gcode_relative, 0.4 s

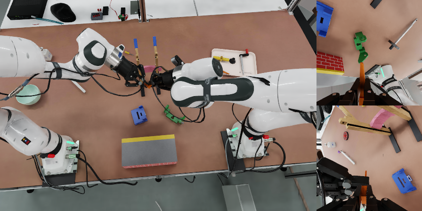R 204 -14 295, 30 65 -70, -28 -64 -72, 12. L 218 17 270, -31 -66 -69, 68 -66 32, 11. Camera -264 -18 1050, 42 -2 -91, -8 -100 -1

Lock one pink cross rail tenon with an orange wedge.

T1 G91 G1 X-0.1 Y-0.3 Z0.0 A0.0 B0.0 C0.0 S0.1
T2 G91 G1 X-0.3 Y-0.1 Z0.0 A0.0 B0.0 C0.0 S26.0
